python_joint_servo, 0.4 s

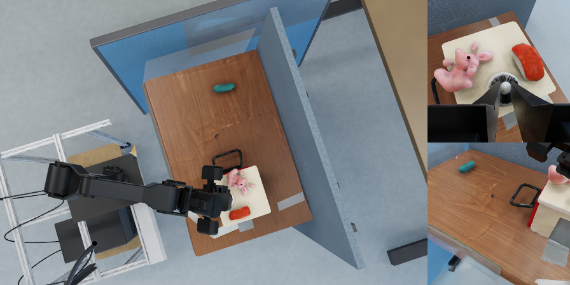R joints -29 75 51 -27 -3 -5, 310 -164 141, 57 -26 -78, -40 -91 1, 10. Camera 300 -86 1290, 3 8 -100, 95 -33 0
arm.servo_j([-0.511, 1.317, 0.889, -0.469, -0.052, -0.080])
arm.gripper.move(0.010)

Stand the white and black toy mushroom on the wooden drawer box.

arm.servo_j([-0.510, 1.311, 0.902, -0.492, -0.051, -0.080])
arm.gripper.move(0.041)
